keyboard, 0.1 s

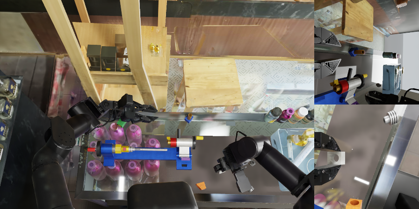R 319 1316 237, -1 100 2, -94 0 -34, 29. L 11 1231 464, 88 47 7, 7 1 -100, 28. Camera 1342, 2 92 39, 100 -2 0

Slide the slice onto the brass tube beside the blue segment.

R> a1 r9 w2 x29 L> x1
